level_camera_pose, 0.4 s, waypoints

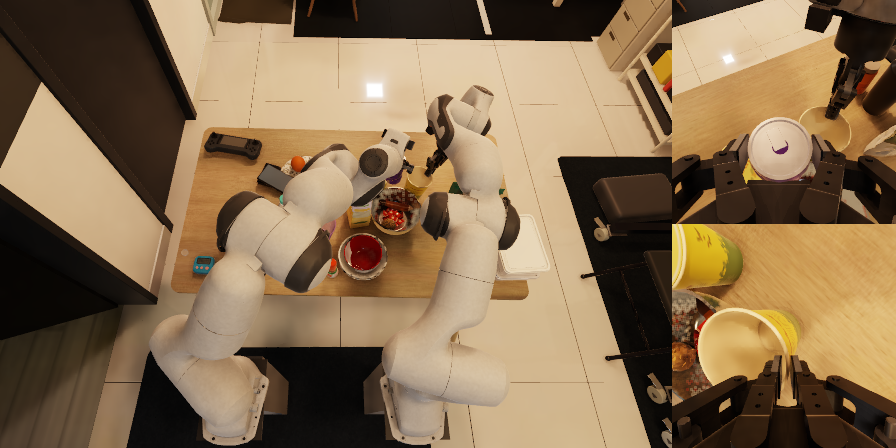R 357 1137 794, -30 92 -25, 71 39 59, 9. L 211 997 737, 33 75 57, 87 0 -50, 53. Camera 1257, 2 89 45, 100 -2 0
R589784449470592475571539559009 L553749434533575557587500450053

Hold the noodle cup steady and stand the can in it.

L573753435537562569591492458053
